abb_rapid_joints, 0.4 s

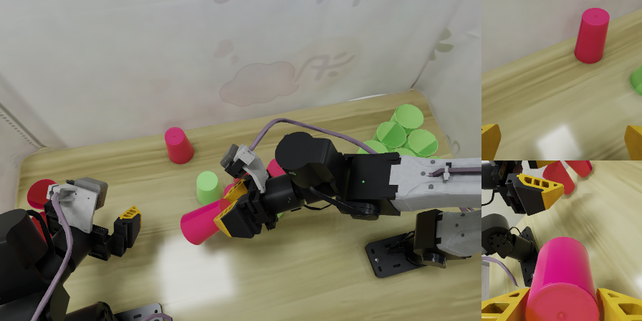R joints 60 76 37 8 -22 30, 138 51 153, 7 88 -46, 69 -38 -61, 44. L joints 5 28 21 -34 28 24, 210 249 127, 70 -41 -58, -52 -85 -3, 87. Camera -5 61 713, 37 -10 -92, -25 -97 0
T_ROB_R: MoveAbsJ [59.6,75.9,37.3,8.1,-22.4,30.4], vmax, fine, tool0;
T_ROB_R: g_MoveTo 44.1;
T_ROB_L: MoveAbsJ [4.7,28.0,21.1,-34.3,28.4,24.0], vmax, fine, tool0;
T_ROB_L: g_MoveTo 86.7;

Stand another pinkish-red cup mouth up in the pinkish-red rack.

T_ROB_R: MoveAbsJ [41.3,65.5,19.6,48.2,-47.1,48.7], vmax, fine, tool0;
T_ROB_R: g_MoveTo 34.2;
T_ROB_L: MoveAbsJ [-7.0,17.1,7.1,-3.7,51.0,7.5], vmax, fine, tool0;
T_ROB_L: g_MoveTo 87.9;
